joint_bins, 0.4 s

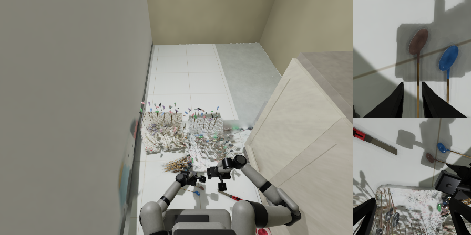R joints -22 61 -27 -125 -31 -54 -92, 351 -166 258, -1 1 -100, -2 100 1, 89. L joints -2 13 -37 -93 -56 16 -76, 388 -44 45, -10 -35 -93, -96 29 0, 22. Camera -42 72 1329, 64 1 -77, -1 -100 -2

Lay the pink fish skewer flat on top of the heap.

128 128 128 128 128 128 128 252 130 125 127 132 126 128 132 63
